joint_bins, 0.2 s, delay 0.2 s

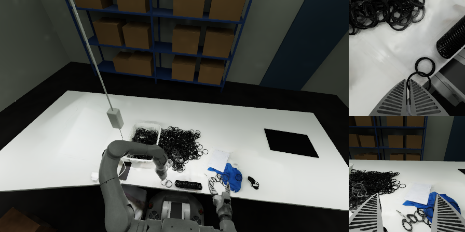R joints -143 4 8 -165 4 -24 6, 355 -262 228, 93 -1 -37, -1 -100 1, 119. L joints -38 34 134 -109 -131 48 28, 394 138 60, 0 -1 -100, -69 -72 1, 6. Camera -51 35 1280, 68 5 -73, 10 -99 3

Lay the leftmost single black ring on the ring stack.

128 128 128 128 128 128 128 252 133 121 126 133 125 125 130 0
